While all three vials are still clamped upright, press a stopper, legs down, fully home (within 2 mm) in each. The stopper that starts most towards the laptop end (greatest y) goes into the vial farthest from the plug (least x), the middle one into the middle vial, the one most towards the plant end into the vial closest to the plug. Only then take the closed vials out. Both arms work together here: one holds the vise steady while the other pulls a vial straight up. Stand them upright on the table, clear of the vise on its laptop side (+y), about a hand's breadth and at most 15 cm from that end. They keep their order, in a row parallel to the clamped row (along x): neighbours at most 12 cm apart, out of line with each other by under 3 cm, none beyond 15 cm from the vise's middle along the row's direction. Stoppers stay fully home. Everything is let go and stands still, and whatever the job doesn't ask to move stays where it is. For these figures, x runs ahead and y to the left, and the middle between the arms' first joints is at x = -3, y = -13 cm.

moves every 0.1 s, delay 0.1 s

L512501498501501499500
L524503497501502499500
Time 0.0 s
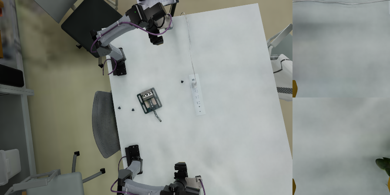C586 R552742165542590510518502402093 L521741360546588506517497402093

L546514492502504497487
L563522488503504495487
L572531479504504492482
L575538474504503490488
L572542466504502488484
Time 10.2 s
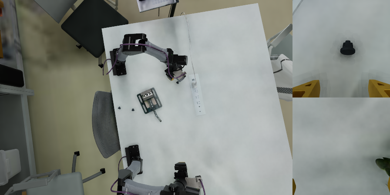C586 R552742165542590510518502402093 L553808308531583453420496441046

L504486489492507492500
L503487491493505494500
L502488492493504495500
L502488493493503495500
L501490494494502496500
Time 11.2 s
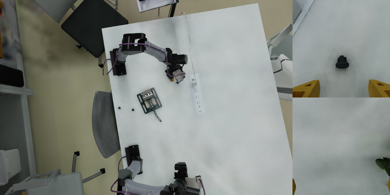C586 R552742165542590510518502402093 L554805306533577445416497446046

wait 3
L504506494
L508513488501498500500
L510519485
L510526484501497501500
L507532488501497503500
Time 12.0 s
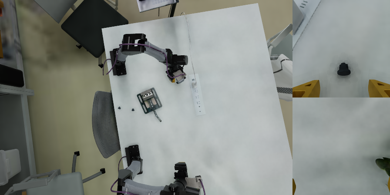C586 R552742165542590510518502402093 L556804303535575444415500447046

L506533492502497504500
L504527496502497503500
L501522497502497503500
L500519498502497503500
L498520499503497504500
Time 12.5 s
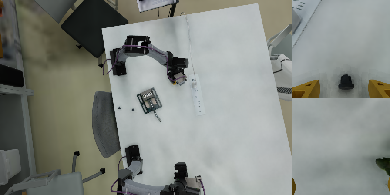C586 R552742165542590510518502402093 L559808301537574444416501446046

L496521499503498505500
L496521499503498506500
L495519500502498505500
L497514501502498504500
L498506501
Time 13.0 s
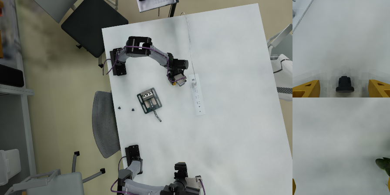C586 R552742165542590510518502402093 L558812300535576446417499445046

hold
hold
hold
hold
L500500500499501500464
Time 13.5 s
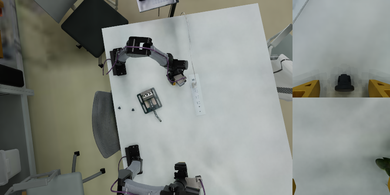C586 R552742165542590510518502402093 L558813301535577447417499444046

L500500500499501500464
L500500500499501500481
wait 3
L499487498
L499474497500502500500
L484462481510513497500
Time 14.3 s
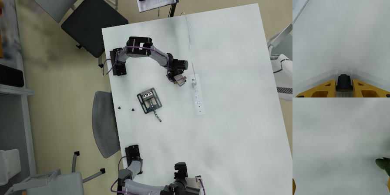C586 R552742165542590510518502402093 L558813300535577447417498444012

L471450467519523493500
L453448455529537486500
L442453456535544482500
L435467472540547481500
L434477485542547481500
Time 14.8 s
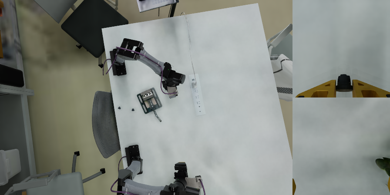C586 R552742165542590510518502402093 L543802282524586455403517482012

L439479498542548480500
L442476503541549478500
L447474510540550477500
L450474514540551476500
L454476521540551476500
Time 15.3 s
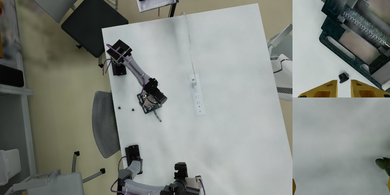C586 R552742165542590510518502402093 L517797271524595480423531555009

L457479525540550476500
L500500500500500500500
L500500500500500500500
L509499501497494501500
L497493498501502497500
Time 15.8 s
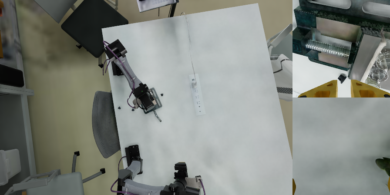C586 R552742165542590510518502402093 L507797271529595491449524582009

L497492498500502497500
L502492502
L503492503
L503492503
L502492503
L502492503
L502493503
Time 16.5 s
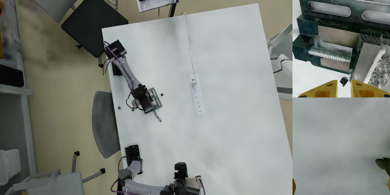C586 R552742165542590510518502402093 L506797269529595490451524584009

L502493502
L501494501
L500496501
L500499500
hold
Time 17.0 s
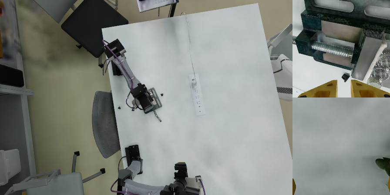C586 R552742165542590510518502402093 L507795269532594489451526583009

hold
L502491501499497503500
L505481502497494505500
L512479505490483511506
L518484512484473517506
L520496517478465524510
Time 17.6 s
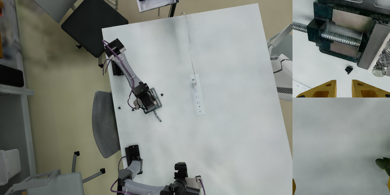C586 R552742165542590510518502402093 L512789271529595487441529575014

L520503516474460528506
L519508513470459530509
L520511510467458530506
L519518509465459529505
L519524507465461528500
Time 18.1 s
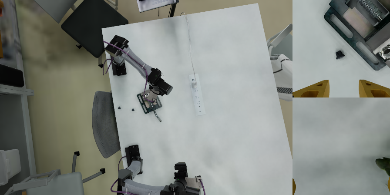C586 R552742165542590510518502402093 L524791283514594469405522523027

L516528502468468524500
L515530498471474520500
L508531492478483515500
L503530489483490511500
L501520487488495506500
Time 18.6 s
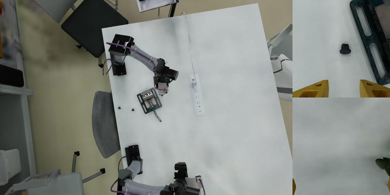C586 R552742165542590510518502402093 L528800288510585449401504486027

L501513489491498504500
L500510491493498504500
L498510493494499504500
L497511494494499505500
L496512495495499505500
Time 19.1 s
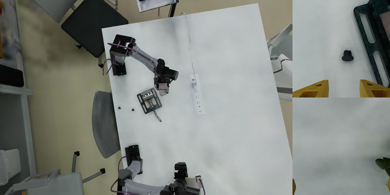C586 R552742165542590510518502402093 L529801286512583446401504485027

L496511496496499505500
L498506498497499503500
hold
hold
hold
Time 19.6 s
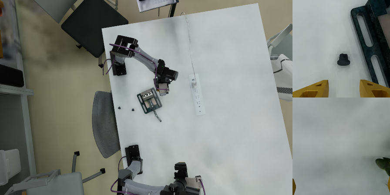C586 R552742165542590510518502402093 L529803285509581442401499483027

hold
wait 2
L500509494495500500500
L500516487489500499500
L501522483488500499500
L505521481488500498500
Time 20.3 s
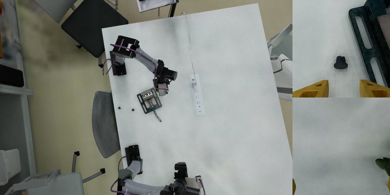C586 R552742165542590510518502402093 L527807284508578438401497483027

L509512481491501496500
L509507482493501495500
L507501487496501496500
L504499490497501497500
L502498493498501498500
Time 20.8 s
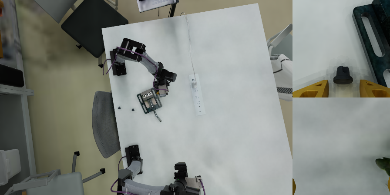C586 R552742165542590510518502402093 L529814280510573433402497482027

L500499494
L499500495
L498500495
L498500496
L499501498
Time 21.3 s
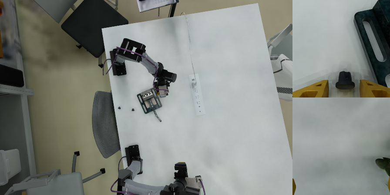C586 R552742165542590510518502402093 L529813279510572432402498483027

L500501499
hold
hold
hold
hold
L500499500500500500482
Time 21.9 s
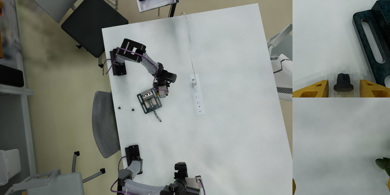C586 R552742165542590510518502402093 L529813279510572431401498483027

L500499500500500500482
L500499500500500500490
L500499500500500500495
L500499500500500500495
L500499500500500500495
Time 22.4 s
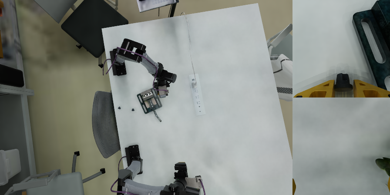C586 R552742165542590510518502402093 L529813279510572431401498483015

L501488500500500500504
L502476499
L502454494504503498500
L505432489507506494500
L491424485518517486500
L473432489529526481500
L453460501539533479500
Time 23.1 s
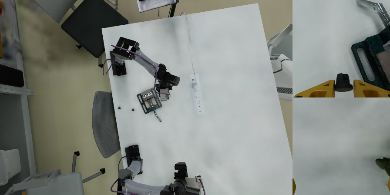C586 R552742165542590510518502402093 L530795271509575435400507493015

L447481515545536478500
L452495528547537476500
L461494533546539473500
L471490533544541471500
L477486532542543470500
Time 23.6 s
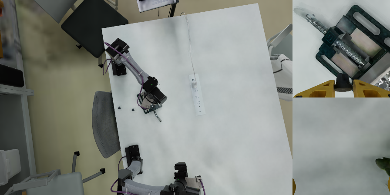C586 R552742165542590510518502402093 L509791267507595471415521549015

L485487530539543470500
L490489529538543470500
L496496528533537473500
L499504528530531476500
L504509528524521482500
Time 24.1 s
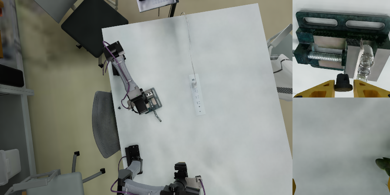C586 R552742165542590510518502402093 L498793271530595502464509593015

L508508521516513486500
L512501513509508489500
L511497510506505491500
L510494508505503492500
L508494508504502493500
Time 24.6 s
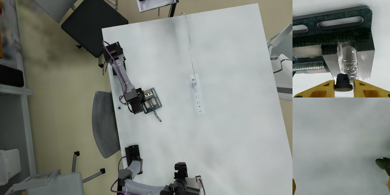C586 R552742165542590510518502402093 L498797274537592508473502596015

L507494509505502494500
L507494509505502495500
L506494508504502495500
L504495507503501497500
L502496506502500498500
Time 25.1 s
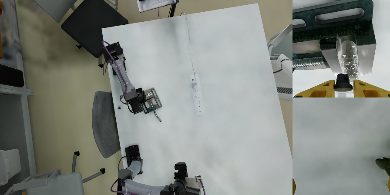C586 R552742165542590510518502402093 L499796275541591510475501597015

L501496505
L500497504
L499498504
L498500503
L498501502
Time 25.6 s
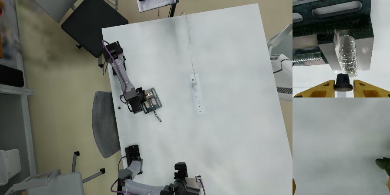C586 R552742165542590510518502402093 L500795276543590510476501597015

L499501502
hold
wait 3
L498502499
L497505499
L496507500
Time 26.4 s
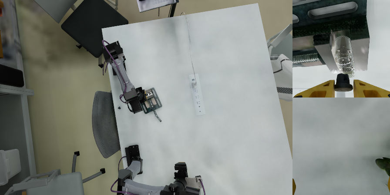C586 R552742165542590510518502402093 L500796277543590512476499597015

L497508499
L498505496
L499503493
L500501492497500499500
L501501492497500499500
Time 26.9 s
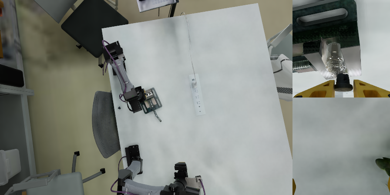C586 R552742165542590510518502402093 L498797279542590514476496597015

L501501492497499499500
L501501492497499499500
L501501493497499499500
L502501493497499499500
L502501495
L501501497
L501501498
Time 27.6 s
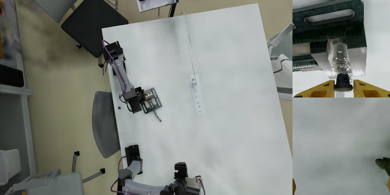C586 R552742165542590510518502402093 L499797277543590511476499597015

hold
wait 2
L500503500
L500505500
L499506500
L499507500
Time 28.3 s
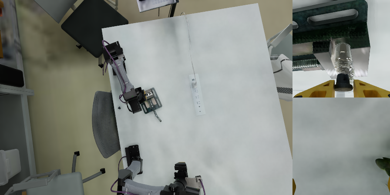C586 R552742165542590510518502402093 L499797276543590510475501597015

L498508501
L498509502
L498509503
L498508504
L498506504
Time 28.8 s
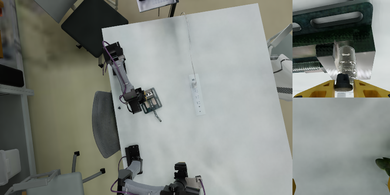C586 R552742165542590510518502402093 L499799276543590510475501597015

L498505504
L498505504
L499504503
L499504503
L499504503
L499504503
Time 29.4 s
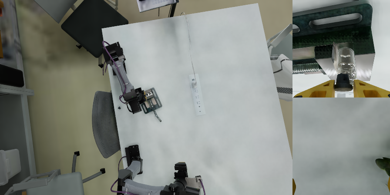C586 R552742165542590510518502402093 L499799276543590510475501597014

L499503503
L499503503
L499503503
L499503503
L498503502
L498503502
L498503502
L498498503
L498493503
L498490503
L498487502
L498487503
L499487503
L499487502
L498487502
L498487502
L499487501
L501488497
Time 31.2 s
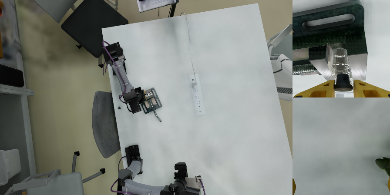C586 R552742165542590510518502402093 L498799277542590513476498597014

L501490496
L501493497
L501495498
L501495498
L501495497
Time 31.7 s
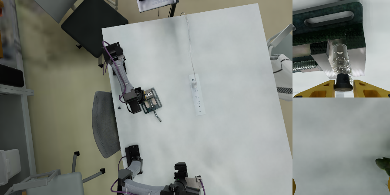C586 R552742165542590510518502402093 L498797277542590513476498597014

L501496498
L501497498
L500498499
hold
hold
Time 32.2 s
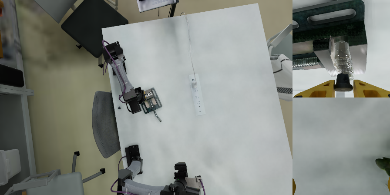C586 R552742165542590510518502402093 L498796277542590512476499597014

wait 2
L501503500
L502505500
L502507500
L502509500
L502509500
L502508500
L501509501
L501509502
